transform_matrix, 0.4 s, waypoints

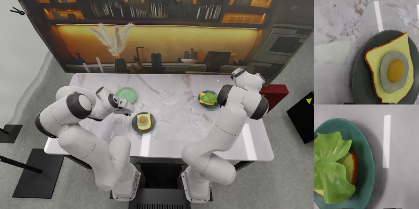R 552 -501 80, -1 53 -85, 0 -85 -53, 23. L 393 241 97, -14 -51 -85, -22 -82 53, 17. Camera -199 -8 1183, 53 3 -85, 2 -100 -2
right matrix: 1.000 -0.002 -0.012 0.552 0.005 -0.846 0.533 -0.501 -0.011 -0.533 -0.846 0.080; gripper: 0.023
left matrix: 0.966 -0.220 -0.138 0.393 -0.260 -0.822 -0.507 0.241 -0.002 0.525 -0.851 0.097; gripper: 0.017

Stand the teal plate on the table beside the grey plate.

right matrix: 1.000 -0.009 0.007 0.577 -0.011 -0.851 0.525 -0.498 0.001 -0.525 -0.851 0.038
left matrix: 0.966 -0.220 -0.138 0.394 -0.260 -0.822 -0.507 0.241 -0.002 0.525 -0.851 0.097; gripper: 0.018
